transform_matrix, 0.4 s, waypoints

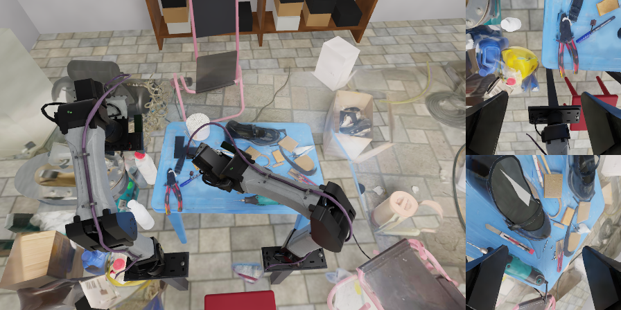R 267 -55 172, 72 -6 -69, 56 -53 63, 86. L 275 273 294, 43 -3 -90, -2 -100 3, 87. Camera -181 -24 940, 54 -2 -84, -6 -100 -1
right matrix: 0.405 0.565 0.719 0.267 0.843 -0.535 -0.056 -0.055 0.353 0.629 -0.693 0.172; gripper: 0.086
left matrix: 0.901 -0.017 0.434 0.275 -0.004 -1.000 -0.031 0.273 0.434 0.026 -0.901 0.294; gripper: 0.087

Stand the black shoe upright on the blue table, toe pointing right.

right matrix: 0.421 0.612 0.669 0.243 0.854 -0.516 -0.066 -0.077 0.305 0.600 -0.740 0.207; gripper: 0.087
left matrix: 0.901 -0.017 0.434 0.274 -0.004 -1.000 -0.031 0.273 0.434 0.027 -0.901 0.294
